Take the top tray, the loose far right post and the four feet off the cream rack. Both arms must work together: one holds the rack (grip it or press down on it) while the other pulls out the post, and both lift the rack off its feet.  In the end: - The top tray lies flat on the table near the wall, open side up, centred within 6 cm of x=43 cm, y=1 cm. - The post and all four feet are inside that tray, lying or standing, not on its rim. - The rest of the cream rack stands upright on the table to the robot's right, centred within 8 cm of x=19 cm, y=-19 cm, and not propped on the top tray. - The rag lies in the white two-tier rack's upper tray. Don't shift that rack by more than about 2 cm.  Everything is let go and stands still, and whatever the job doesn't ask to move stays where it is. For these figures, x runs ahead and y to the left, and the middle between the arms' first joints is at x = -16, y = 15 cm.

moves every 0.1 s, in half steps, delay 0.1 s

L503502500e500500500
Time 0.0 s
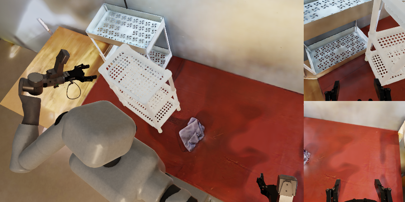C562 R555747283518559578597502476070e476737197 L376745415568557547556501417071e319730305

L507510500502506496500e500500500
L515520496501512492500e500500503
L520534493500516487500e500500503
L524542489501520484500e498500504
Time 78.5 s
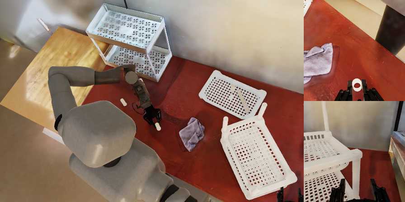C562 R575778277521509597598500479052e494733197 L447789353530562427407500462019e352716392

L500486500
hold
hold
hold
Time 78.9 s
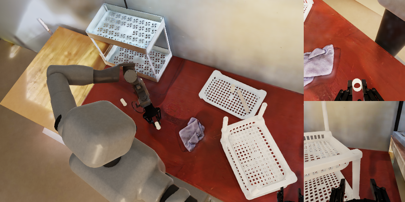C562 R575778277521509597598500479052e494733197 L447786354530562427407500462019e352715392

L516502508500496500500e510504503
L564504532503484498500e529514509
L629506564507468492500e554528515
L682502592508452487500e579542516
L715496612506440485500e596552511
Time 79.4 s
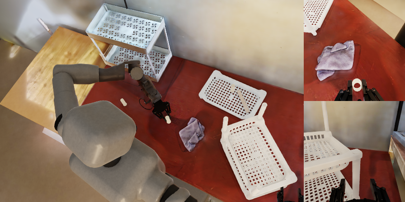C562 R575778277521509597598500479052e494733197 L465787363544563436415505447019e359718394

L727488625504432485500e611560502
L721486630499428486500e619566489
L694494625493426490500e619566476
L657510611488428497500e613562464
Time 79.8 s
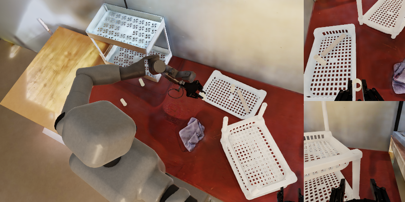C562 R575778277521509597598500479052e494733197 L510785391574559468453513413019e381730394

L614528587484434505500e599554456
L576540558482446509500e584544455
L547542533484460509500e561532462
L524530515489476506500e538520474
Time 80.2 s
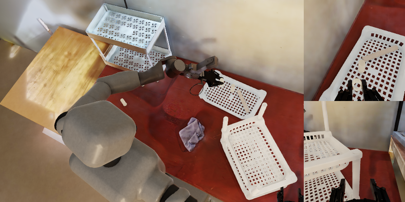C562 R575778277521509597598500479052e494733197 L531791408580560497494503400019e399739387

L511514502494492502500e516508488
L503504500
hold
hold
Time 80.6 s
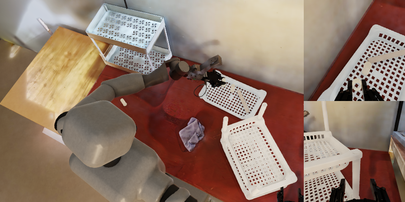C562 R575778277521509597598500479052e494733197 L533794409579562501501500400019e403741384

hold
L502504499
L502508499
L500510497
L500512497
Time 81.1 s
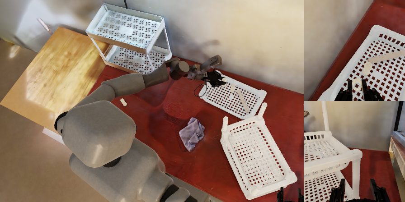C562 R575778277521509597598500479052e494733197 L533794409579562501501499400019e403741384

L500512497
L500512497
L499512496
L499512496
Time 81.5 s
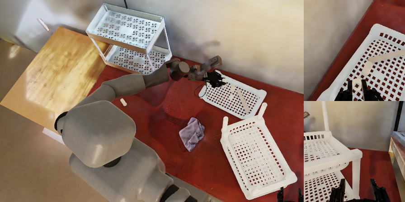C562 R575778277521509597598500479052e494733197 L533795409579561501501499400019e404742383

L500512497
L499512498
L499512498
L499512496
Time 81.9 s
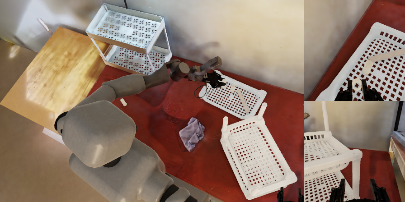C562 R575778277521509597598500479052e494733197 L533797409579561501501499400019e404742383

L499512496
L500512497
L499508498
L500506497
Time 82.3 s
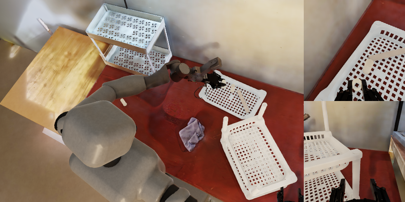C562 R575778277521509597598500479052e494733197 L533798409579561501501499400019e404742383

L500504497
L500504497
L500502497
L500502497
L500502497
L500504497
L500504497
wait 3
L499500498500500500533
L499496498500500500533
L500484500500500500523
